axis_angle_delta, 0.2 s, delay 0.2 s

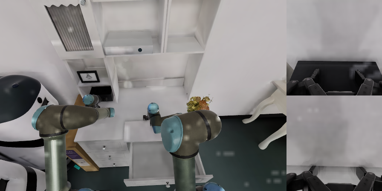R 571 -57 8, 34 0 -94, 0 100 0, 84. L 801 410 43, 67 0 -74, 0 100 0, 79. Camera -75 13 988, 69 -1 -72, -4 -100 -2

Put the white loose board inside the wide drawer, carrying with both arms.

right position: -1.3 -0.2 2.9; rotation: -0.76 -0.25 0.60 1.7; gripper: 8.3
left position: -7.5 -1.5 3.4; rotation: 0.70 0.18 -0.69 1.2; gripper: 7.9
